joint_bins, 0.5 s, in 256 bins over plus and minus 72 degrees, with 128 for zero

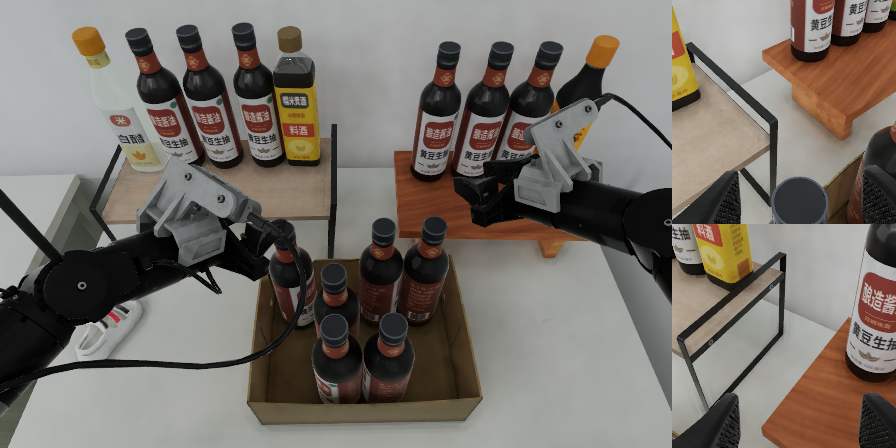R joints 2 77 -66 53 37 -60, 385 -163 300, 73 52 -45, 56 -83 -4, 50. L joints -24 65 -55 -37 26 42, 317 110 305, 70 -55 -45, -61 -79 2, 51. Camera -1 -3 708, 61 4 -79, 2 -100 -4

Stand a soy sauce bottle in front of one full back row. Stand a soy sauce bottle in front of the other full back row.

114 127 147 141 162 84 139 116 108 152 114 145 153 139
